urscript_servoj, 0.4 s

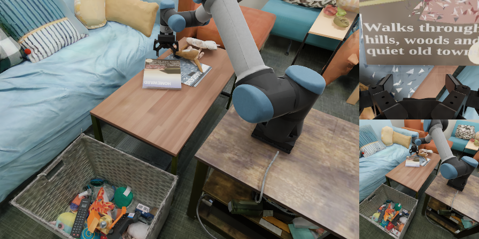R joints -214 -30 69 -129 -90 -158, 717 -319 28, 0 0 -100, 83 56 0, 85. Camera 37 680 725, 33 -62 -71, -84 -54 7
servoj([-3.7316, -0.5175, 1.1988, -2.2532, -1.5710, -2.7589])
rq_move(0)

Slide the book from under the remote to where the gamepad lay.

servoj([-3.7305, -0.5005, 1.1947, -2.2672, -1.5711, -2.7570])
